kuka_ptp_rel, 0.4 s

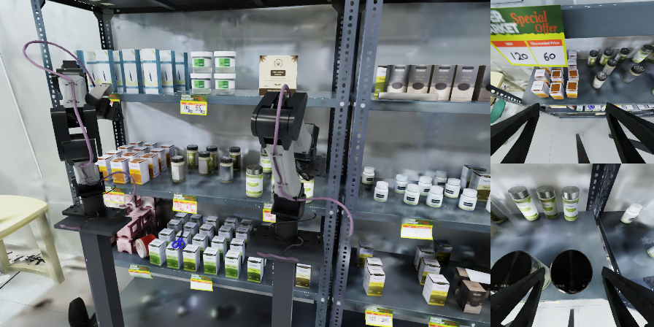R joints -11 59 19 8 -8 -5, 311 -347 123, 85 -2 -53, -3 -100 0, 80. L joints 41 36 59 -63 33 26, 192 356 308, 84 1 -54, 0 -100 -2, 90. Camera -730 -366 477, 93 22 -31, 23 -97 0

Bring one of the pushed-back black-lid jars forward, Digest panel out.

R: PTP_REL {A1 -0.15, A2 0.04, A3 0.05, A4 0.03, A5 -0.13, A6 -0.08}
R: GRIP(80.5)
